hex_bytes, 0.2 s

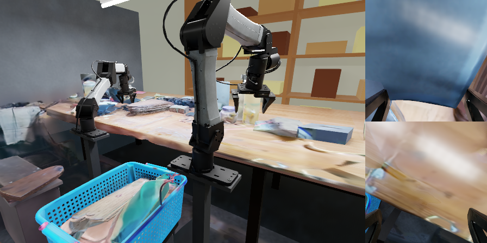R 252 159 717, 1 97 24, 100 1 -9, 98. L -407 252 1411, 5 99 15, 96 -1 -29, 86. Camera 316, 0 28 96, 100 1 0

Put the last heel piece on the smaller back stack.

8008008008008008000008027FF7F98008008008AB
